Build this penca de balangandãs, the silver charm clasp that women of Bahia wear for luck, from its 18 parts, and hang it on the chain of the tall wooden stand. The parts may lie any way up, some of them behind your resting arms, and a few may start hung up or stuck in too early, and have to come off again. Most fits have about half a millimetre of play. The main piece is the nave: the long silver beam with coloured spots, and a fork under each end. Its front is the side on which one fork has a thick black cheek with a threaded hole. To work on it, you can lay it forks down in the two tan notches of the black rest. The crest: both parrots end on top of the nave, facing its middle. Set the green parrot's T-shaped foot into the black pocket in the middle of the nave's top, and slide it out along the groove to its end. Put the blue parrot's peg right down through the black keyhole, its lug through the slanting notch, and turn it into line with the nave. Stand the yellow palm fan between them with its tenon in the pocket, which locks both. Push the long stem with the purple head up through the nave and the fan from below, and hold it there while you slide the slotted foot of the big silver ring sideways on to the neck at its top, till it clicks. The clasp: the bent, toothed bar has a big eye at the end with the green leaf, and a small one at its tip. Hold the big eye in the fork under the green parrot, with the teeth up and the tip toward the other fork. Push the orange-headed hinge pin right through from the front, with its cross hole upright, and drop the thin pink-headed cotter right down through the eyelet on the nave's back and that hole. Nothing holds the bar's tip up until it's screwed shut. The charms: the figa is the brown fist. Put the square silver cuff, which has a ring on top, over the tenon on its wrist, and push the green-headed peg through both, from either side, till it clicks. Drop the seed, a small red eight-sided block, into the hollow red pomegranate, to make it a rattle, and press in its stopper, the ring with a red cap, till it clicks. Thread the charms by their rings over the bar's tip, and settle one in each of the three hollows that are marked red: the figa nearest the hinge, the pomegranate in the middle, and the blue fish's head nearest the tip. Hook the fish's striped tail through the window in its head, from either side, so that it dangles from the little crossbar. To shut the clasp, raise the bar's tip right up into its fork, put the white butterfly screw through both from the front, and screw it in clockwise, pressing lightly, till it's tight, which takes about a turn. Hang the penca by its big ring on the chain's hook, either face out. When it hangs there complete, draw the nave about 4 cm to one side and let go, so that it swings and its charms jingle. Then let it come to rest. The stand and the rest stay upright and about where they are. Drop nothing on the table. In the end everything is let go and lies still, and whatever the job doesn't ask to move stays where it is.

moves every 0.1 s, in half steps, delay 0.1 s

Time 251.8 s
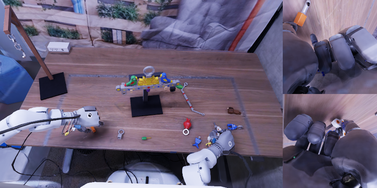C555 R596715345506576564400503506008e552664218 L441708346478591534582499557036e378612260

R502504500 L494508496
L496504498e504514494
L500504496e504514494
L500504496
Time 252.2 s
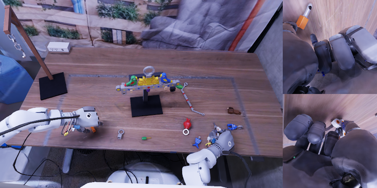C555 R596715345506576564400503506008e552664218 L439709346477591534582499557036e379614259

L500504496
L500502496
hold
hold
R500500500500500498514
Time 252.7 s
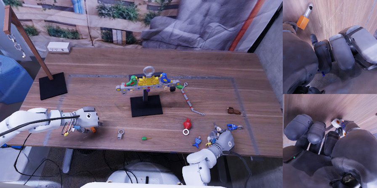C555 R596715345506576564400503507008e552664218 L439710346477591534582499557036e379615258

R500500500500500498505
hold
hold
hold
